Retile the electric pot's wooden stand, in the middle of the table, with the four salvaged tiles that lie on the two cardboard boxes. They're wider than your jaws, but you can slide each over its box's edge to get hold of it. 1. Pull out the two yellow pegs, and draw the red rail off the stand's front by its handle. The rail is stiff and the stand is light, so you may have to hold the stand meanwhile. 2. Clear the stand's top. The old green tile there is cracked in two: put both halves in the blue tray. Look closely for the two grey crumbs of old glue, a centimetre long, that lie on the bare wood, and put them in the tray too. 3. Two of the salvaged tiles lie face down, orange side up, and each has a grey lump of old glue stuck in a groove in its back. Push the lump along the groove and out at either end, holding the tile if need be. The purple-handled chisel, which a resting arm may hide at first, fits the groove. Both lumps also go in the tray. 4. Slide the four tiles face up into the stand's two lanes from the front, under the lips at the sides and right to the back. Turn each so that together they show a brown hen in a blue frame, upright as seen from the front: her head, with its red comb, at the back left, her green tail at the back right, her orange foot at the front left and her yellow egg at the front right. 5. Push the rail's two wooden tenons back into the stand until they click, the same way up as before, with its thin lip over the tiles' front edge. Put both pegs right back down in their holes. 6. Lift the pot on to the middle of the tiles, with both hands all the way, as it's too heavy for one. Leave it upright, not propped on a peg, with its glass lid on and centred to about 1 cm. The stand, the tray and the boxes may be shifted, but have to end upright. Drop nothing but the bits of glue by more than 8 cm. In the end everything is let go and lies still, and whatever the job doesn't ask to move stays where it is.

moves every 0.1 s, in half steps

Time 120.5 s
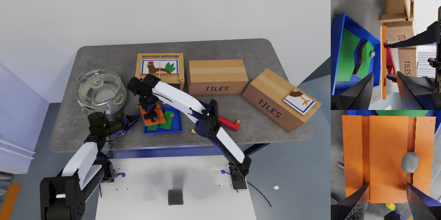C563 R471692343485599495530500405044 L463686337578534553533406512029

R506494496
R504494498
R502494500
R500496500
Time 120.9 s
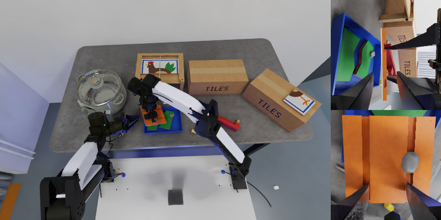C563 R472691343486599495530499405044 L463686337578534553533406512029

R500496500
hold
hold
hold
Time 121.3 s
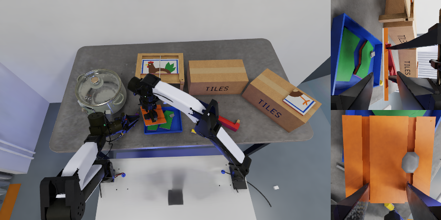C563 R472691343486599495530499405044 L463686337578534553533406512029

hold
L514506511
L523508517
L515504519
L511506517
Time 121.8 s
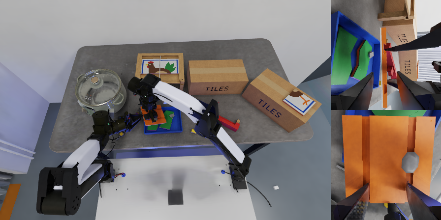C563 R472691343486599495530499405044 L467687339579534552533406511029

L513508517
L513508515
L507506512
L506504510
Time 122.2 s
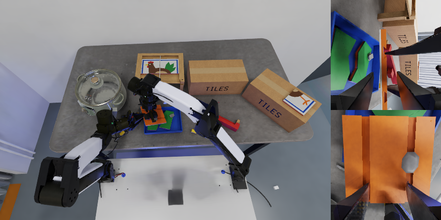C563 R472691343486599495530499405044 L470688341579534552533406511029

L508506510
L507506512
L507506512
L506502510
